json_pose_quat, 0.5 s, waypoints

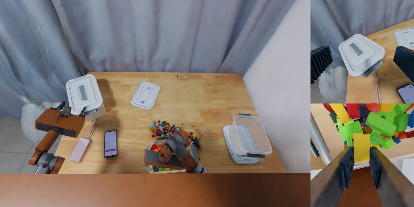R 225 -36 161, 7 -1 -100, -17 -99 0, 20. L 460 400 313, 93 2 -37, -11 -94 -33, 88. Base. Camera 64 -2 920, 56 0 -83, 0 -100 0
{"right": {"position": [0.225, -0.036, 0.161], "rotation": [0.002, 0.996, -0.085, 0.034], "gripper": 0.020}, "left": {"position": [0.460, 0.400, 0.313], "rotation": [0.108, -0.815, 0.142, -0.552], "gripper": 0.088}, "base": [0.000, 0.000, 0.000]}

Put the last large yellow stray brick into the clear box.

{"right": {"position": [0.229, -0.036, 0.155], "rotation": [0.001, 0.996, -0.086, 0.035], "gripper": 0.007}, "left": {"position": [0.460, 0.400, 0.314], "rotation": [0.108, -0.814, 0.142, -0.552]}, "base": [0.000, 0.000, 0.001]}
